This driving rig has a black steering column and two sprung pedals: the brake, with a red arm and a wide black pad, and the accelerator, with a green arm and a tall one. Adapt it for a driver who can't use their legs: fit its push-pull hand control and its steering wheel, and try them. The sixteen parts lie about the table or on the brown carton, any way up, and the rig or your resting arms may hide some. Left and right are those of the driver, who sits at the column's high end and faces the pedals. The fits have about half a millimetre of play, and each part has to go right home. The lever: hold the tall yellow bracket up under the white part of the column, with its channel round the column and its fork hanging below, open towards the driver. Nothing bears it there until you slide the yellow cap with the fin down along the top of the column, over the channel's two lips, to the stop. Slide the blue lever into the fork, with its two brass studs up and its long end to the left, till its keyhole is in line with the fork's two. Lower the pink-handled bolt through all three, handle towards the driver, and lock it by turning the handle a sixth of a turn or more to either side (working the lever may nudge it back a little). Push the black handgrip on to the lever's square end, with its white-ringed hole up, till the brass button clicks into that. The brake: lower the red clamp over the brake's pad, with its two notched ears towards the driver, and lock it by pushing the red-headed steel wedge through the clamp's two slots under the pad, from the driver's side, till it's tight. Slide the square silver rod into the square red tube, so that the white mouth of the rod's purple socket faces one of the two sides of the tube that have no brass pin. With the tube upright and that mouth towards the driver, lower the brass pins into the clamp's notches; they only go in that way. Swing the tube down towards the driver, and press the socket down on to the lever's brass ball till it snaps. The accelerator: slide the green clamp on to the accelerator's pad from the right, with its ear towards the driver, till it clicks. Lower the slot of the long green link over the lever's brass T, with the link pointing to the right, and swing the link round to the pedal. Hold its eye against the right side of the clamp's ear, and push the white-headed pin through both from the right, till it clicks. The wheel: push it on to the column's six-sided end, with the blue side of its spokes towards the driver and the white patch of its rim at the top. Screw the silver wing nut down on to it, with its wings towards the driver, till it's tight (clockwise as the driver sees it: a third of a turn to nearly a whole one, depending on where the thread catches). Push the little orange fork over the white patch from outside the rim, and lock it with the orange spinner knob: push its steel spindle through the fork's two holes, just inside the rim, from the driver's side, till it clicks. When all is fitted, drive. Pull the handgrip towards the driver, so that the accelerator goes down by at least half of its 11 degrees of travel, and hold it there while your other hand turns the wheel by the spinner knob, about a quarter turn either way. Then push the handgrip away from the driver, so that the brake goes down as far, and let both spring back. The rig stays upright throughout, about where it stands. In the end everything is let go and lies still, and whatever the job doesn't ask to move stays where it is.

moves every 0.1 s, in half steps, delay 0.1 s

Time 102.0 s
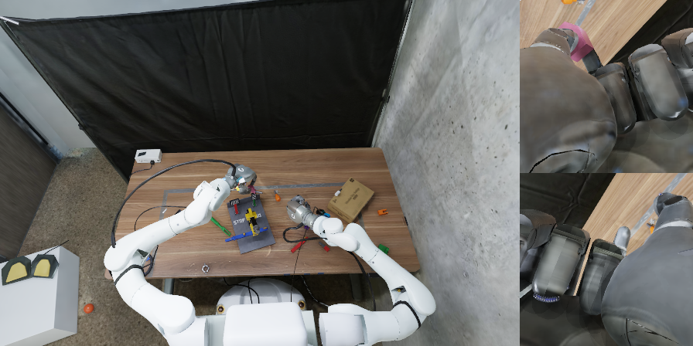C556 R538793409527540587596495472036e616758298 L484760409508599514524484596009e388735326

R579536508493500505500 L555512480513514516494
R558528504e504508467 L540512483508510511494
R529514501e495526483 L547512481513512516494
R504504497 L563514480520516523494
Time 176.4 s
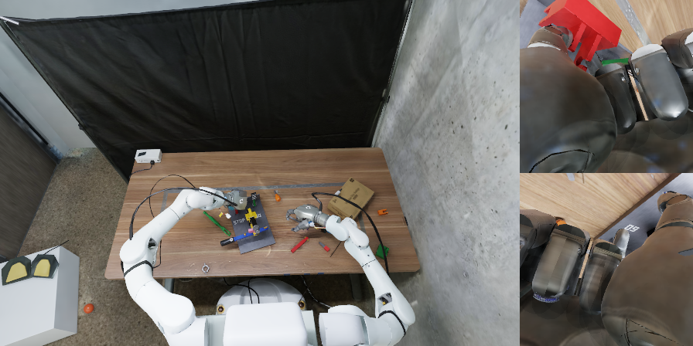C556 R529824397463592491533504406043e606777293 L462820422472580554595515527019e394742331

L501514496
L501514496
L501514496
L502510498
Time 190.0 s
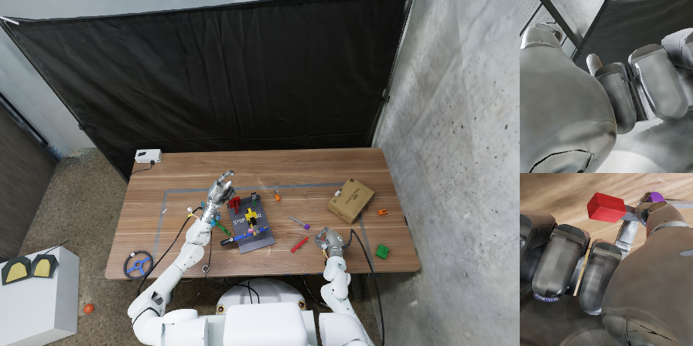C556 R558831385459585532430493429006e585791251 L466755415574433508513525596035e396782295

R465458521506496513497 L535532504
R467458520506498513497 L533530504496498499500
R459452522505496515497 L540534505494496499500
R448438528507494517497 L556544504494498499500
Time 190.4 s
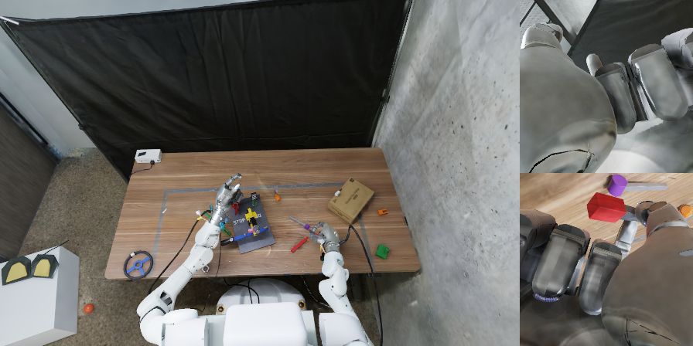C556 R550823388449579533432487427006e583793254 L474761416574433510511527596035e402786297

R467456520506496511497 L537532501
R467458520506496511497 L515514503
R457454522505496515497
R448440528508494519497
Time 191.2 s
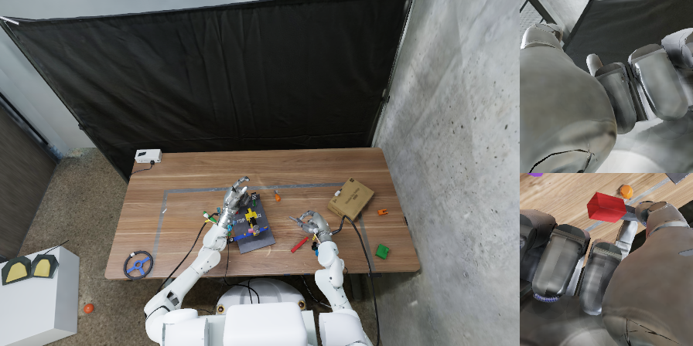C556 R535807395433566533440478423006e578798264 L480766416573433512511529595035e406788298

R465456519506494511497
R467458518504494511497
R459452522504492513497
R450440527505492515497
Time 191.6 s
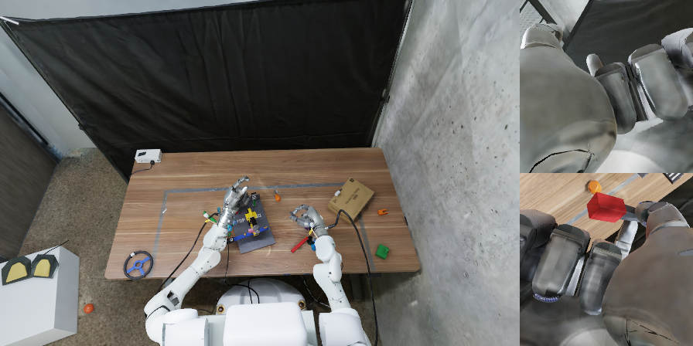C556 R527799399426559531446475420006e575799270 L480766416573433512511529595035e406788298

R467458520504494509497
R465458521504494509497
R459454522504492511497
R450442525507490515497
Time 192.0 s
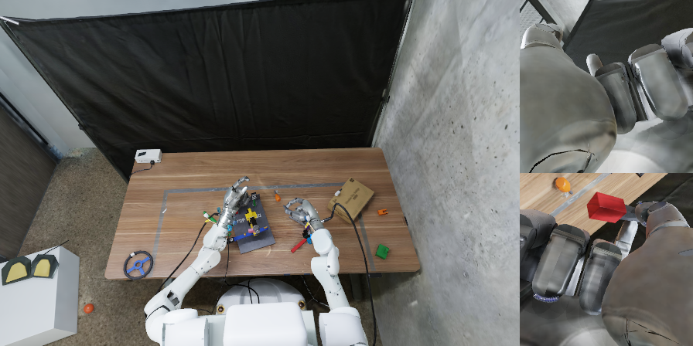C556 R520791402420552529452472417006e572800278 L480766416573433512511529595035e406788298

R469458518504494509497
R467460518504492509497
R457452522504490511497
R450442525504488513497
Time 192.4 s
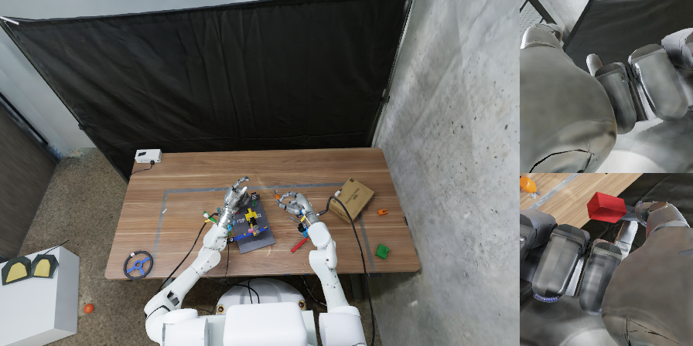C556 R512783406414545525459470414006e568801285 L480766416573433512511529595035e406788298

R467458518503494508497
R469458520503494508497
R459452522504490509497
R450440525504488513497
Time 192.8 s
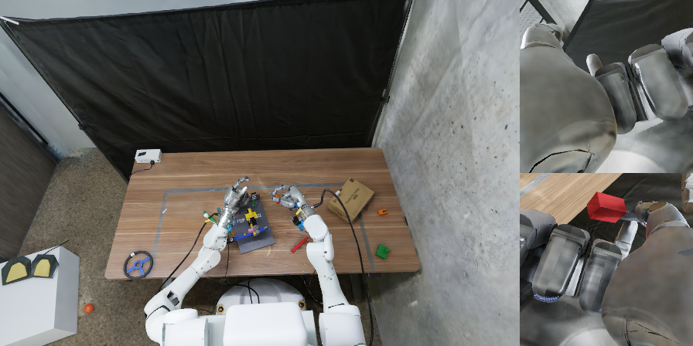C556 R504775409410538520467468411006e565800293 L480766416573433512511529595035e406788298

R467458518503492508497
R467460518503492508497
R459454522504490509497
R451446523504488509497
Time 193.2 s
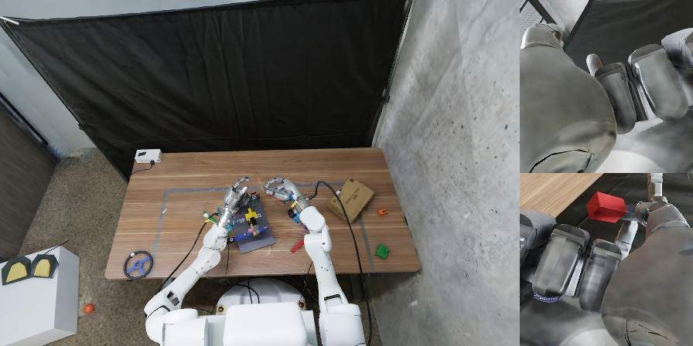C556 R497767413406532514475467409006e561798301 L480766416573433512511529595035e406788298

R467458518503492506497
R472464515503492506497
R474468513503492506497
R476470513503494504497
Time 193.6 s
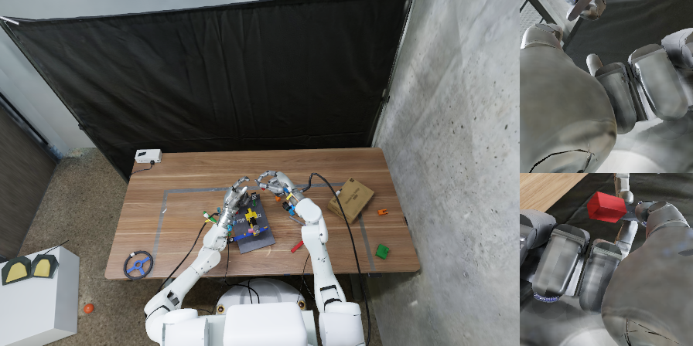C556 R490760416404527509483468407006e558796308 L480766416573433512511529595035e406788298

R482474511503496504497
R483478507503496504497
R487482506
R487484506502496502497
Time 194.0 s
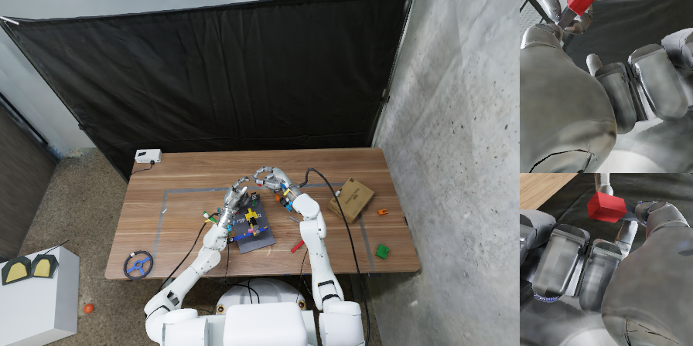C556 R487755418403525506486468406006e556794312 L480766416573433512511529595035e406788298

R487486506
R489486506500496502497
R489484506
R493488505e485498505
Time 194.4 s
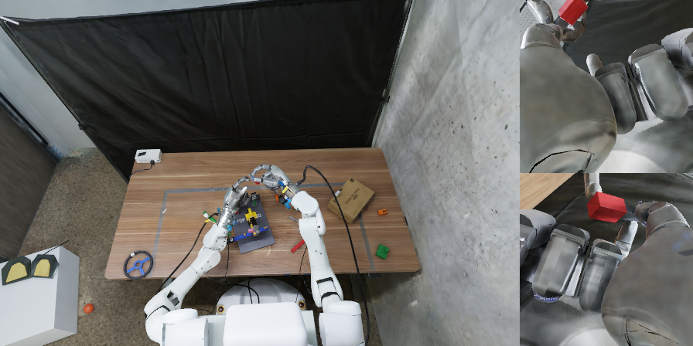C556 R484753419403524504489468406006e555793314 L480766416573433512511529595035e406788298

R496492503e488500500
R498496500
hold
hold
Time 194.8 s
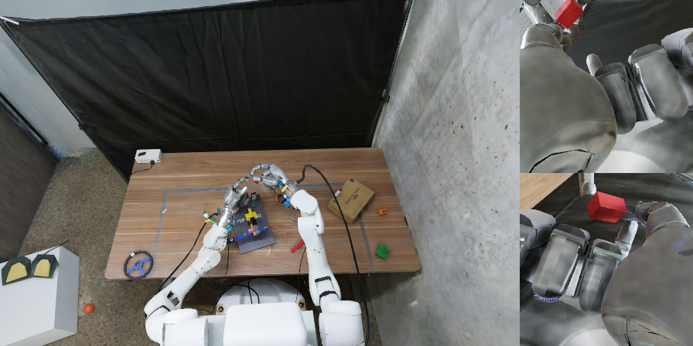C556 R484753419403523503489468406006e553793315 L480766416573433512511529595035e406788298

hold
L516486497496500499500
L532472496491502498500
L541466492495504497500
L534470496
L527476501
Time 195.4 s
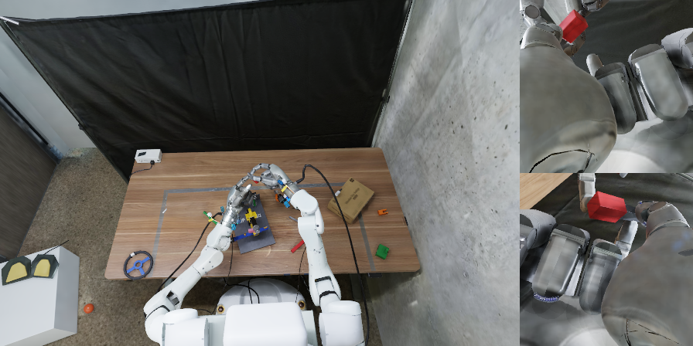C556 R484752419403523503489468406006e553793315 L484762416572433515511533594035e406788298

L522478500
L514486499
L508494499
L504498499
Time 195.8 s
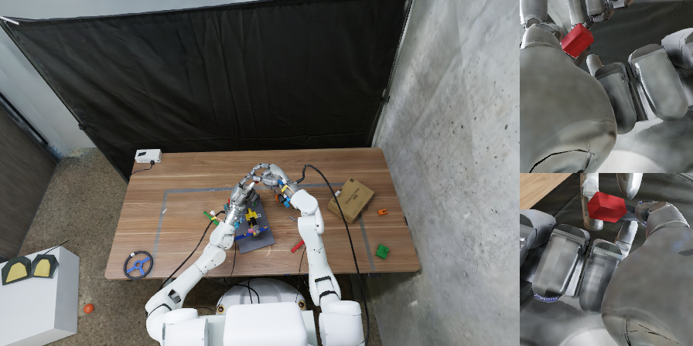C556 R484752419403523503489468406006e553793315 L487759417572432514511532594035e407788299

L504500497
hold
hold
L504498499
L504498499500502500500
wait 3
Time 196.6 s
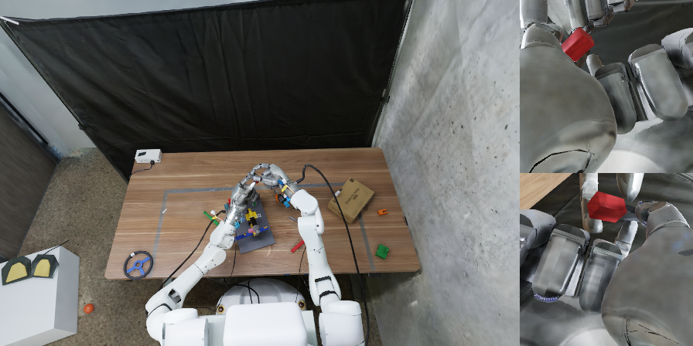C556 R484752419403523503489468406006e553793315 L488759416573433514512532594035e407788299

hold
L500500500500502498466
L500500500500502500466
L500500502500500500490
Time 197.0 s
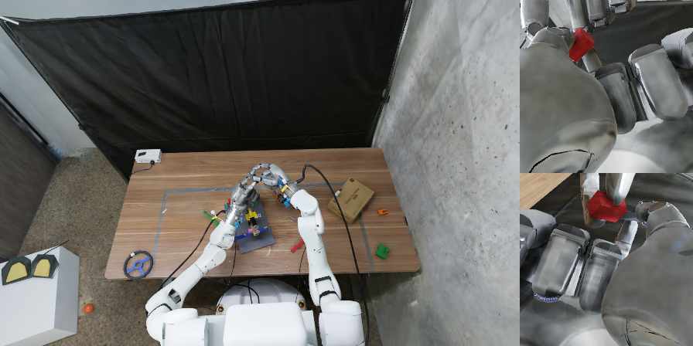C556 R484752419403523503489468406006e553793315 L488759416572432513513532594014e407788300

L500500500500500500490
L500500500500500500490
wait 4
R500500500500500502522
R502498502502500502522
R500498502500500500514
hold
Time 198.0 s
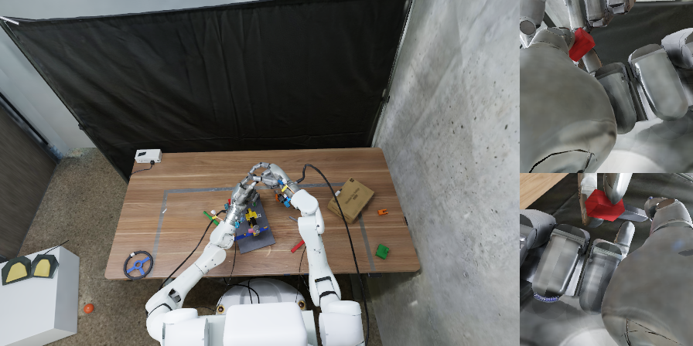C556 R484752419403523504489469405021e553793315 L488759416572432513513532594014e407788300

R510498500
R520498498
R531494500
R533494500
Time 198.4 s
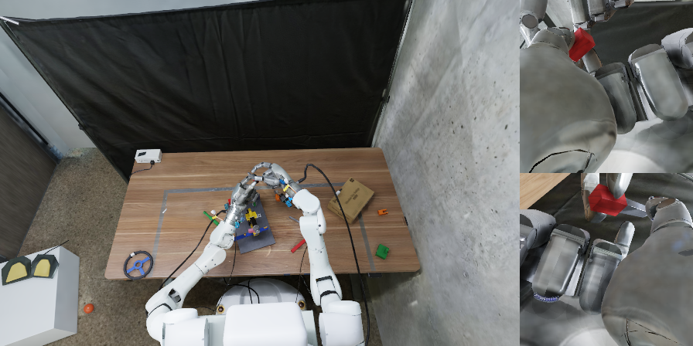C556 R486751419403523503489469406022e554792315 L488759416572432513513532594014e407788300

R527496501
R522496500
R518496499
R518496499
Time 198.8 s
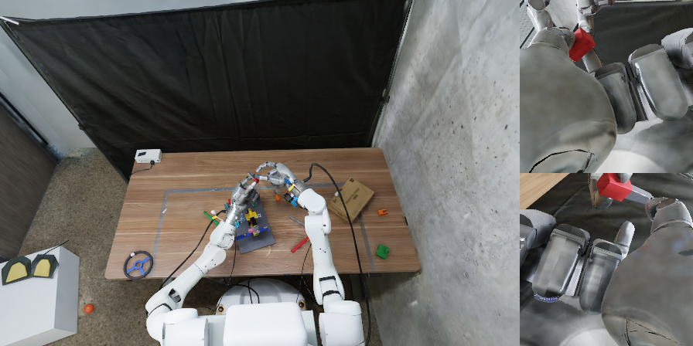C556 R491750419403523503489469406022e557792316 L488759416572432513513532594014e407788300

R516496499
R516496501
R516496501
R514498499
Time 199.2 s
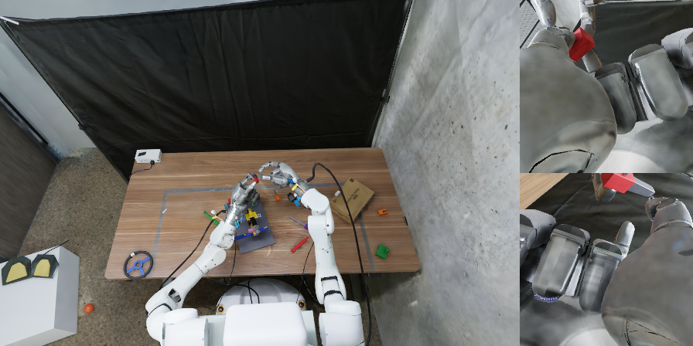C556 R494750419403523503489469406022e558792316 L488759416572432513513532594014e407788300

R508498499
hold
hold
hold
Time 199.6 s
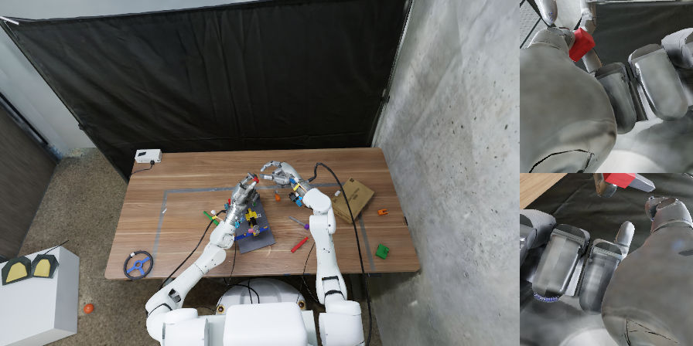C556 R495749419403523504489469406022e559792316 L488759416572432513513532594014e406787299

L483520495486504503490
R500500500 L466540492471508507490
L455548486465510510490
L456544484467510510490
L458544483465510508490
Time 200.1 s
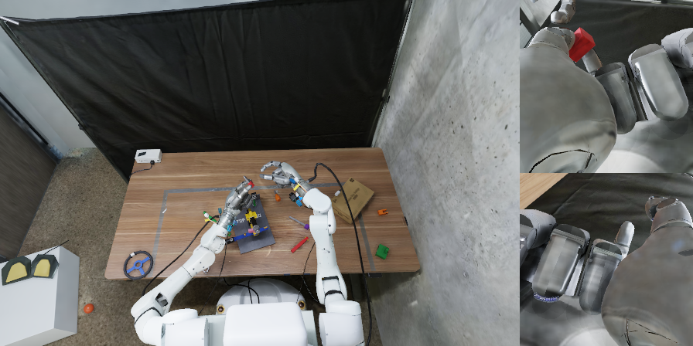C556 R495749419403523504489469406022e559792316 L482767415576439522516551585014e396781294

L458544483465510508490
R494510511510498490500 L460542483467512510490
R488520521517496481500 L459542485467512510490
R489536530520496476500 L457542488465510510490
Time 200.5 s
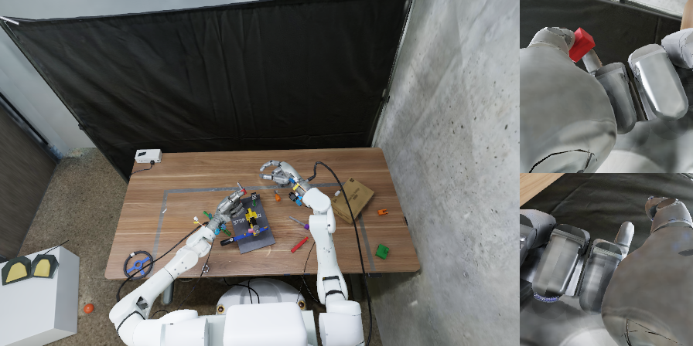C556 R494750420404527504489473404022e560792316 L474777412581450531519572567014e384770290

R494542536520498476500 L457540488465510510490
R516548542516502479500 L461536489470510512490
R530552543513504483500 L462532493473510509490
R531542535510504488500 L469522498481506508490
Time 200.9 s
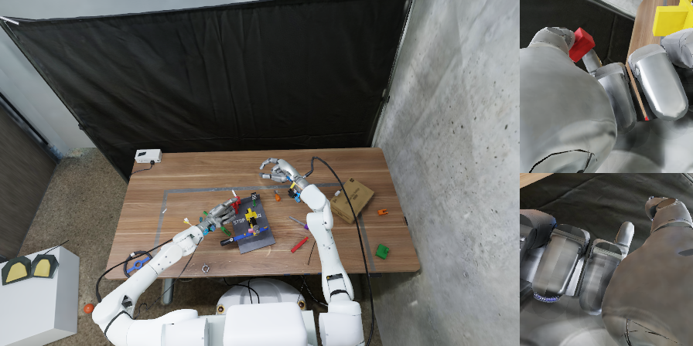C556 R495757427409540507487488402022e565791316 L467787409586463535519587546014e377759288

R518526519503504495500 L465526498477506508490
R507508507 L462536493469508508490e495482507
L452542495467510510490e499488514
L451538499467508508490
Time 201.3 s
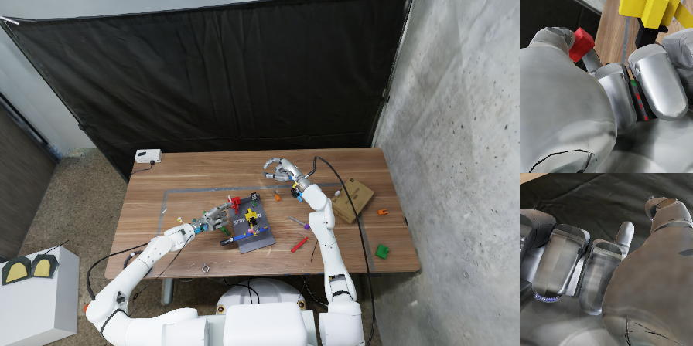C556 R498761430410543510485491401022e567791315 L461795407590475536516595526014e375753290

L453538500467508508490
L455538498467510508490
L459542497465510508490
L462542501467508508490
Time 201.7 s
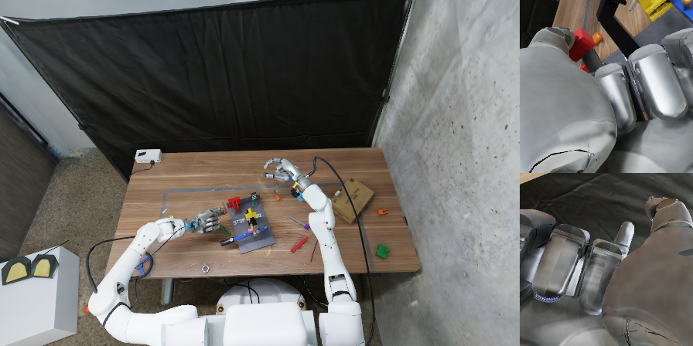C556 R498761430410543510485492402022e567791315 L452805404594490533511599500014e377753296

L496544509479506506490
L525548514489504504490
L542550507492504501490
L527534501
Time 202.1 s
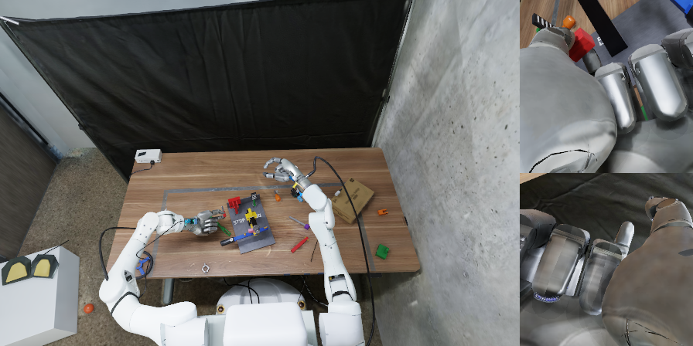C556 R498761430410543510485492402022e567791315 L452815405595498531506599486014e381755305

L523526504
L523524506
L529524503
L523522502
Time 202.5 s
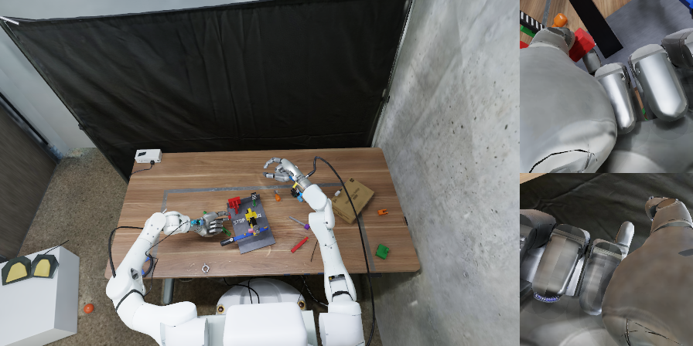C556 R498761430410543510485492402022e567791315 L456820406595499530506599485014e384758308

L518518501
L514516501
L513514502
L513514502
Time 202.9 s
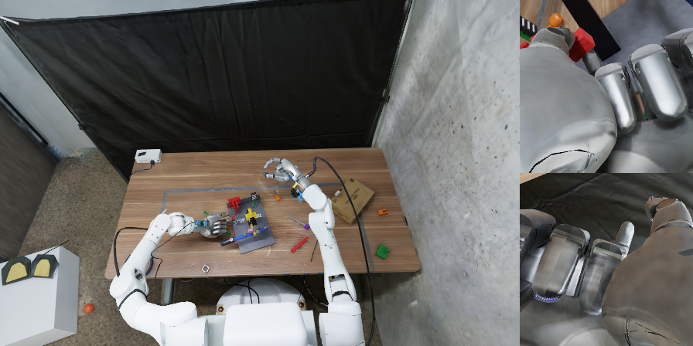C556 R498761430410543510485492402022e567791315 L460823406595499530506599484014e385760309

L513512502
L510512500
L506508499
L502506500
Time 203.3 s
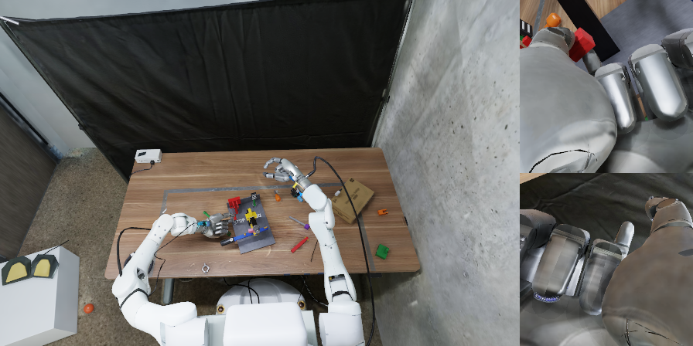C556 R498761430410543510485492402022e567791315 L462825407595499530506599484014e386762309

hold
hold
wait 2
L499502508
L496504513
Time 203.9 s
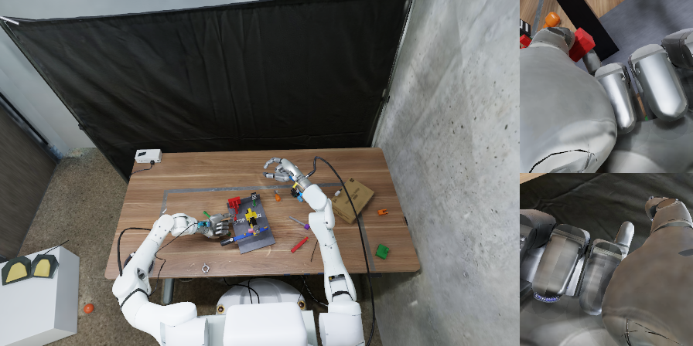C556 R498761430410543510485492402022e567791315 L462826407595499530506599484014e387762310

L497504515500498498490
L497502515
L497504515
L495502515
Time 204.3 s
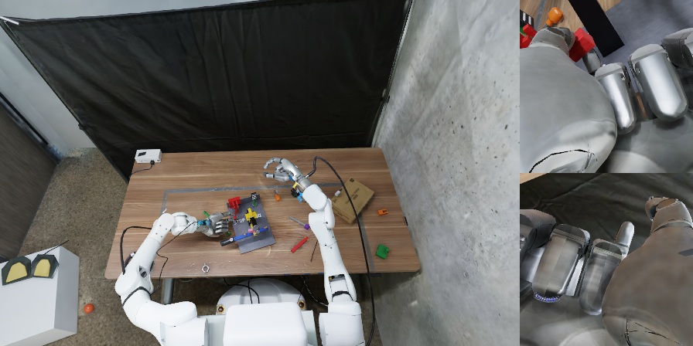C556 R498761430410543510485492402022e567791315 L461827409595498531507598484014e388762311

L496500513
L499498506
hold
hold
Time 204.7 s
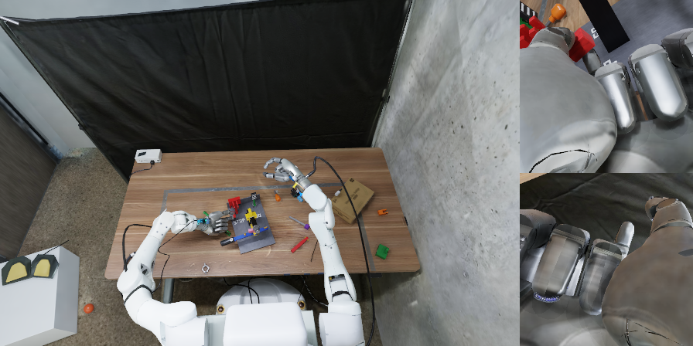C556 R498761430410543510485492402022e567791315 L460827411595498531507598484014e389762313

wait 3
L500498502
L501500504
L499500506
L497502507
L495502507
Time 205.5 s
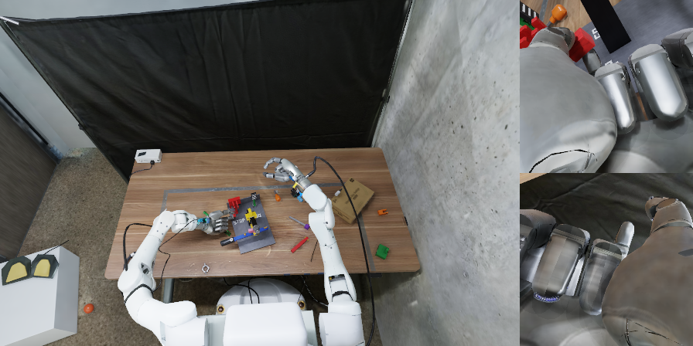C556 R498761430410543510485492402022e567791315 L461827412595498531507598484014e390762314

L498502509
L496502511
L496502513
L495502515
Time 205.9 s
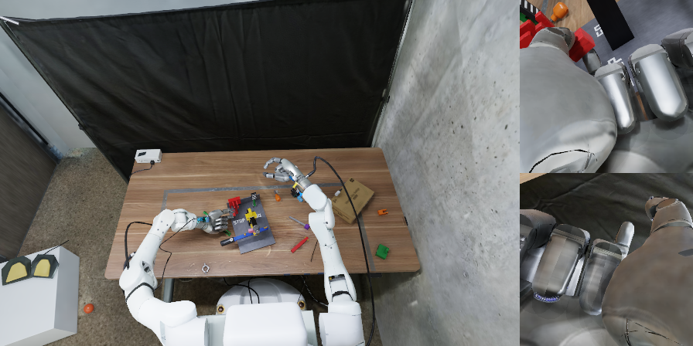C556 R498761430410543510485492402022e567791315 L460828413595498531507598484014e391762315

L495502515
L495502515
L495502515
L495502515
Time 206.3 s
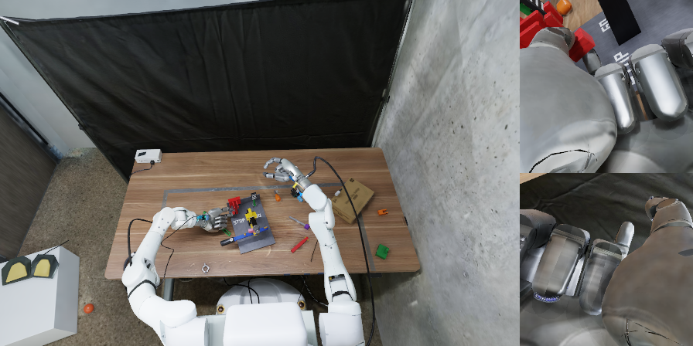C556 R498761430410543510485492402022e567791315 L459828416595498531507598484014e393762318

L495504515
L494504513
L494504513
L494504513
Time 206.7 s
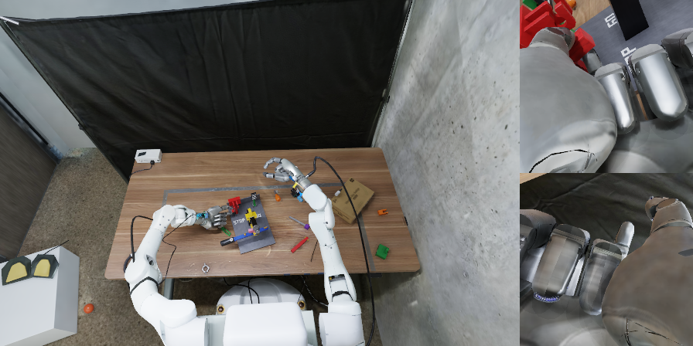C556 R498761430410543510485492402022e567791315 L458828419595498531507598484014e395761321

L495506517
L495504515e507486517
L500500500
L500500500500500500490
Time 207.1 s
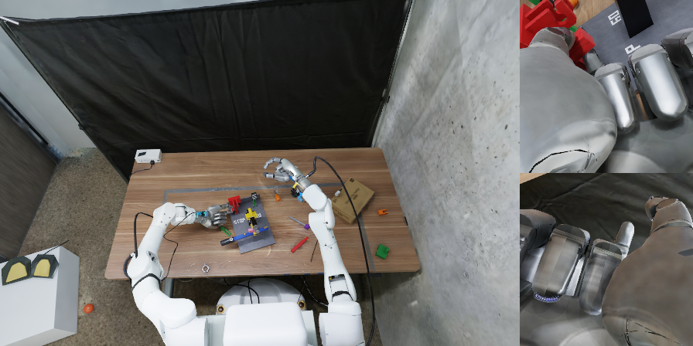C556 R498761430410543510485492402022e567791315 L458829420595497531508598484014e396760323

hold
L499502504
L498500502
hold
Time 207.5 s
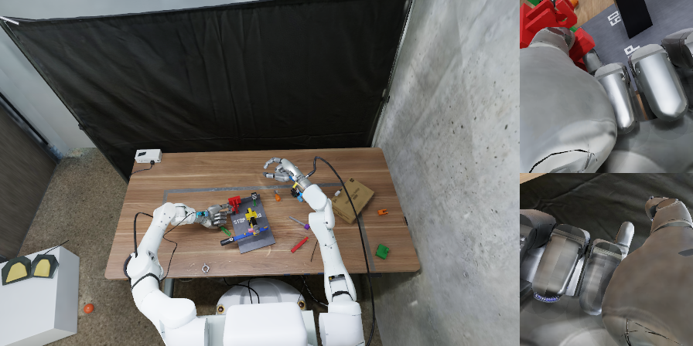C556 R498761430410543510485492402022e567791315 L458829420595497530508598484014e396759324

hold
L497502505
L497502507
L496502509498498500490
L496502509
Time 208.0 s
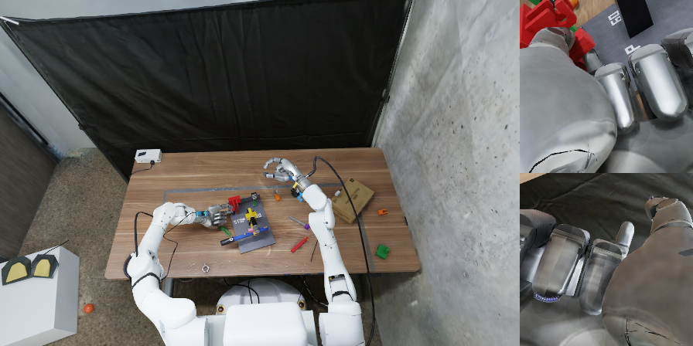C556 R498761430410543510485492402022e567791315 L458829421595497530508598483014e397759324

L496502511
L494502511
L494502509
L493502507
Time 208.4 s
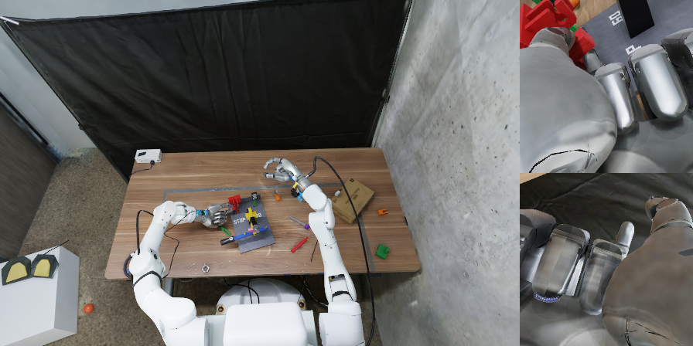C556 R498761430410543510485492402022e567791315 L458829422595497530509598482014e398759326

L493502507
L493502505
L495502505
L495502505
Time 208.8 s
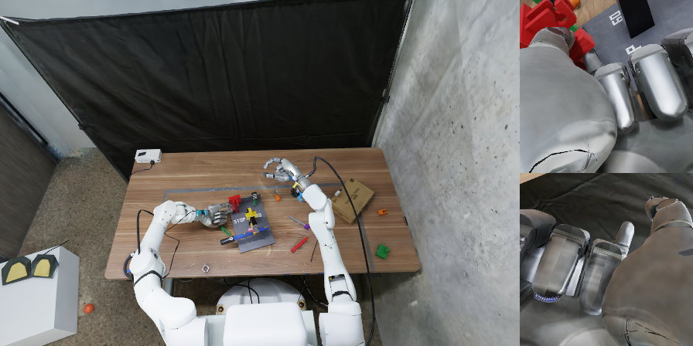C556 R498761430410543510485492402022e567791315 L458829422595497530509598482014e398759326

L495502505
L495502505
L497502505500498500516
L498500502500500500516
L498500502500500500513
hold
L486498499
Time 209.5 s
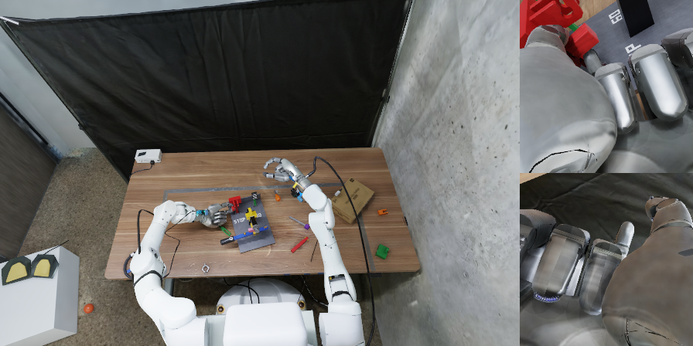C556 R498761430410543510485492402022e567791315 L458829422595497530509598482023e398758326

L475498494
L475502494
L479504494
L482502493
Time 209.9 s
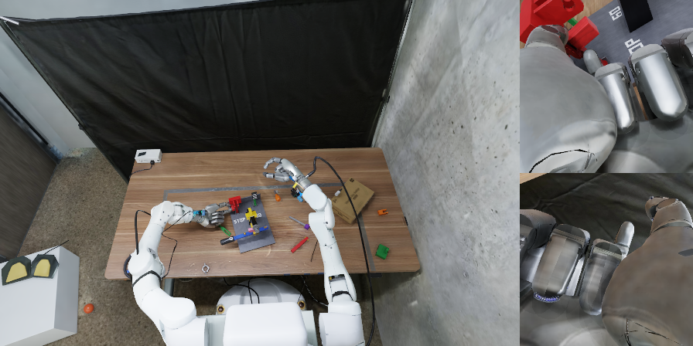C556 R498761430410543510485492402022e567791315 L455829421595497531509598483024e397758326

L479502494
L480502493
L482502493
L482502493e489486498
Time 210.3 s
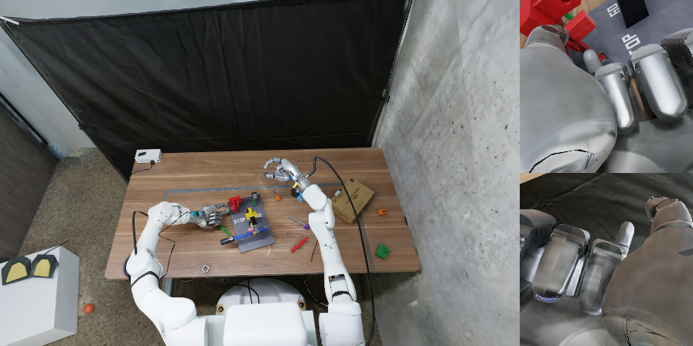C556 R498761430410543510485492402022e567791315 L452829420595497531509598483024e396757325

L484504493e489486498
L489504496
hold
hold
